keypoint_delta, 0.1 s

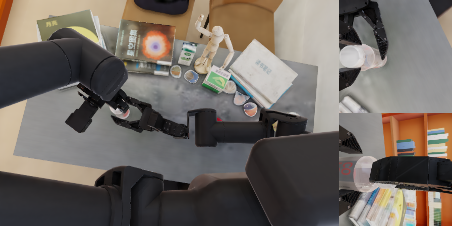R -152 768 116, -91 22 34, 35 1 94, 61. L -140 703 116, -3 100 -5, -81 1 58, 43. Camera 883, 5 99 12, 100 -5 0

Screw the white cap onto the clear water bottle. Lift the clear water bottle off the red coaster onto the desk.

R500499501489499475511500529 L498500501479500513516501485
